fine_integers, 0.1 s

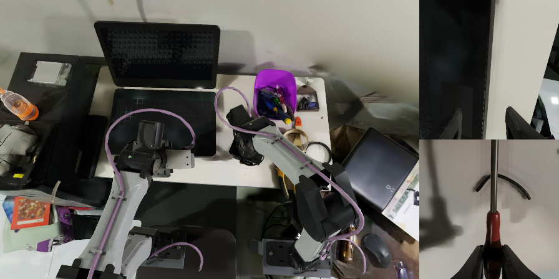R 297 -51 156, -1 0 -100, -33 -95 0, 14. L 261 195 236, 34 -11 -93, -94 -10 -33, 35. Camera 56 58 1003, 33 1 -94, 6 -100 1
29709,-5135,15561,30956,-5176,-74,1427,26070,19510,23579,-21662,19951,-4925,3480

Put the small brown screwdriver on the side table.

29336,-6277,16948,30814,-5667,-132,896,26050,19502,23561,-21655,19945,-4917,3600
